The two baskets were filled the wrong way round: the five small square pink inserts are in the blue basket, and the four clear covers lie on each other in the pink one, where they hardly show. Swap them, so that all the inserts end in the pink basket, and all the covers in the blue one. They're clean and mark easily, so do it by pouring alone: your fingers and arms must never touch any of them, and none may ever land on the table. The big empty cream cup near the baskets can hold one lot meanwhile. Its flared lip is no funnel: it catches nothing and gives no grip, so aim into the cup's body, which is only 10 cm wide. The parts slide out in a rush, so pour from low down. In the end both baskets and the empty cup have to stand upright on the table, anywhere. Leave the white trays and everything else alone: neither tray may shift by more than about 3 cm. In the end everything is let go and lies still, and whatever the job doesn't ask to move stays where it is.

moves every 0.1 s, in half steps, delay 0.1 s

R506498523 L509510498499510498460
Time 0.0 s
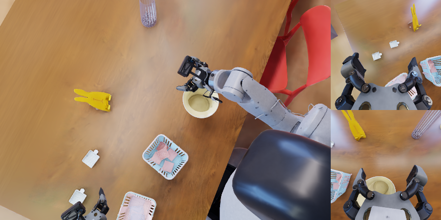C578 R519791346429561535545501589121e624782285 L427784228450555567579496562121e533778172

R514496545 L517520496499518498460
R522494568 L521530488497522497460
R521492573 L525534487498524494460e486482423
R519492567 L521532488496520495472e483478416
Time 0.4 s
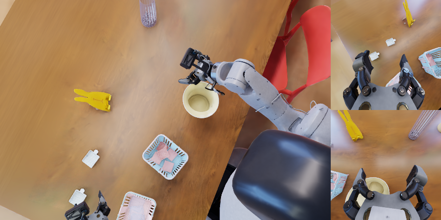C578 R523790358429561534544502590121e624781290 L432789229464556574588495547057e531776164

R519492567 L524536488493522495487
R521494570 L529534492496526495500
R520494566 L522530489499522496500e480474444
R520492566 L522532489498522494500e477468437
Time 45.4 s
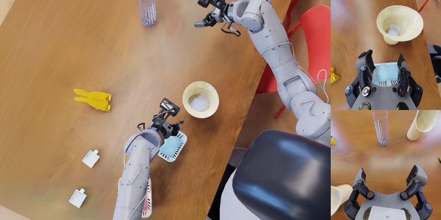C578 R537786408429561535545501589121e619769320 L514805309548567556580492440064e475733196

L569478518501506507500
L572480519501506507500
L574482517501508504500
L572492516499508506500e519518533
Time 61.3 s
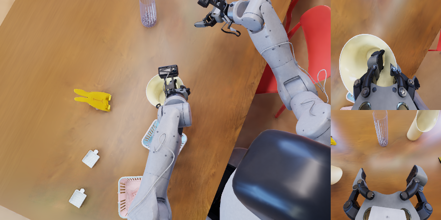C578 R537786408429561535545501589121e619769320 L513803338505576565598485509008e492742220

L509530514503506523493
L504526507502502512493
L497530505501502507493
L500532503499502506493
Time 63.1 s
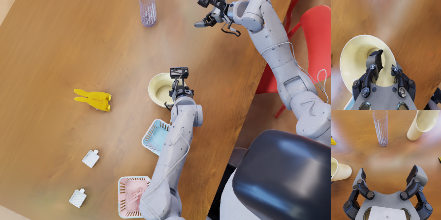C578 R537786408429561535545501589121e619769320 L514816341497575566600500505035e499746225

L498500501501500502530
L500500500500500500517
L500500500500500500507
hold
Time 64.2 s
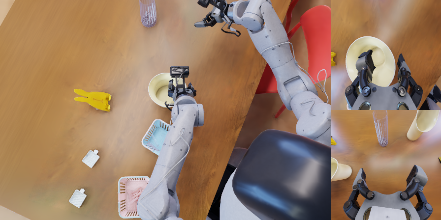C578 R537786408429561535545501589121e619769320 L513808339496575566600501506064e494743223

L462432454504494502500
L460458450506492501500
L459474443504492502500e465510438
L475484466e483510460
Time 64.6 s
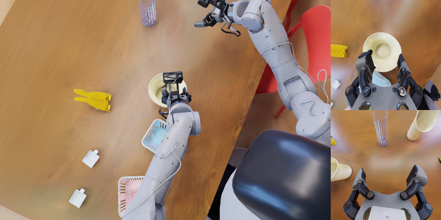C578 R537786408429561535545501589121e619769320 L504797328490573568599502512064e485740213

L478490466503496497500
L466490453504494499500
L455490441504490502500
L475492463
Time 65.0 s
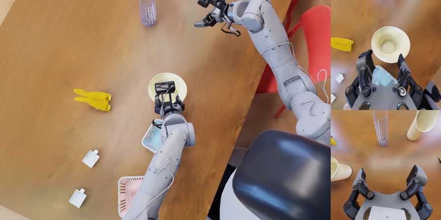C578 R537786408429561535545501589121e619769320 L498796319487572569599502516064e481741204

L477490465503496500500
L465488454504494499500
L453490443503490500500
L474494465503494500500e496508457
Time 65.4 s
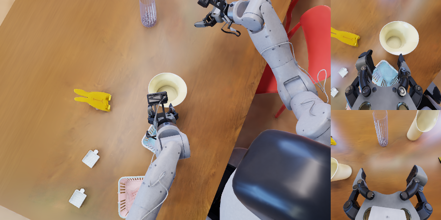C578 R537786408429561535545501589121e619769320 L491794310484570569598502521064e478741194

L477492465503496500500e499510454
L468490451503494500500
L455488441504490502500
L474492465503494500500
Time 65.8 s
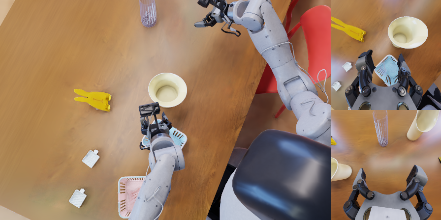C578 R537786408429561535545501589121e619769320 L484793301480569570597502526064e477741183

L475492463503494500500
L466488453504494499500
L456490440503492500500
L472494463503494500500
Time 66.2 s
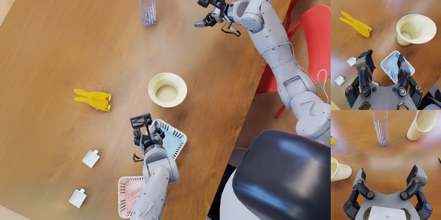C578 R537786408429561535545501589121e619769320 L477791291476567570595502531064e477739171

L475494463503494500500e509502457
L466490453503494500500
L456490440503492500500
L474492465503494500500
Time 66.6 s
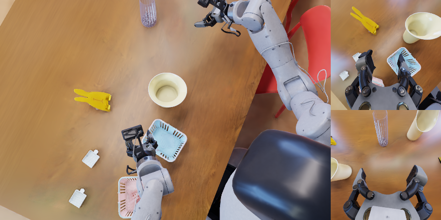C578 R537786408429561535545501589121e619769320 L470789283473565571594501534064e478738162

L475492463503494500500
L466488453504494502500
L457490445503492500500
L475494463502494499500
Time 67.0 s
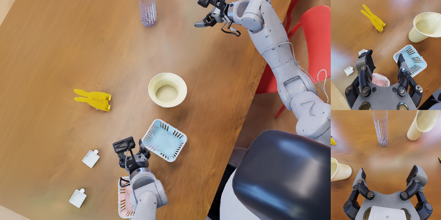C578 R537786408429561535545501589121e619769320 L463788273469564571592501539064e480734152

L480494470503494500500
L482494471
L480496472501496502500
L484494480e511496478
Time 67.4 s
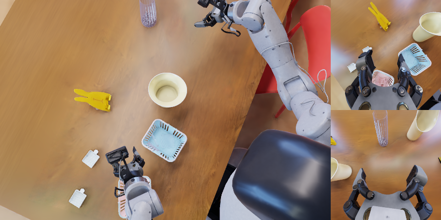C578 R537786408429561535545501589121e619769320 L459787268467563570591501542064e482731147

L489496483
L490496485502498499500
L493496488
L494496489500498500500
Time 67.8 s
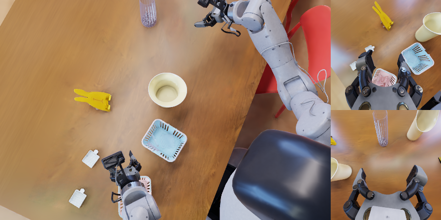C578 R537786408429561535545501589121e619769320 L457786265466562570590500543064e483730143

L493496488
L494496489503498500500
L495498494
hold
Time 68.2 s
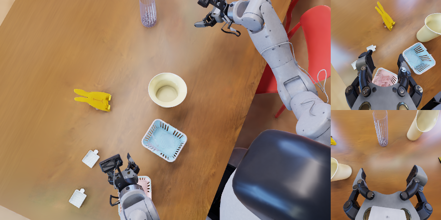C578 R537786408429561535545501589121e619769320 L456786263465562570590500544064e484728142

hold
hold
hold
hold
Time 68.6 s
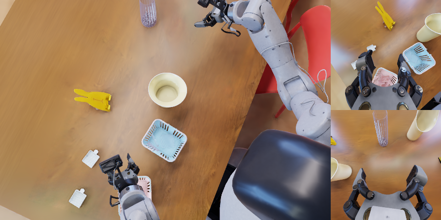C578 R537786408429561535545501589121e619769320 L456786263465562571590500544064e484728141

hold
hold
hold
hold
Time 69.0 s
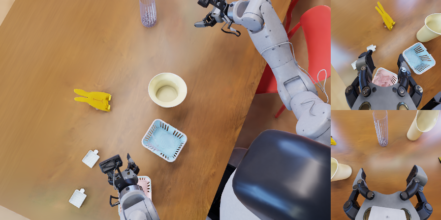C578 R537786408429561535545501589121e619769320 L456786263465562571590500544064e484728141

hold
hold
hold
hold
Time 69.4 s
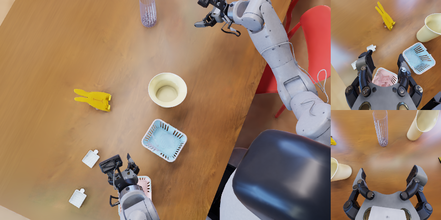C578 R537786408429561535545501589121e619769320 L456786263465562571590500544064e484728141

done
